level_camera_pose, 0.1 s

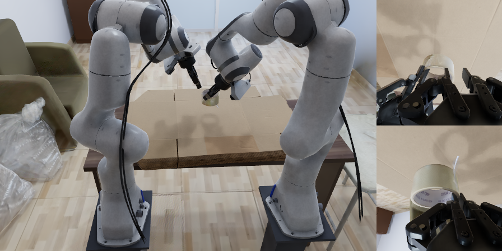R 84 721 1186, -52 79 32, -51 2 -86, 9. L 46 691 1251, 40 91 2, -12 3 99, 30. Camera 895, 0 60 80, 100 0 0
R521680546448579532449502414009 L512673563540591502488503599030

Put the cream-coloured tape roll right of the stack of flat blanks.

R544681549446579530452500412000 L487675553558581500471520593029
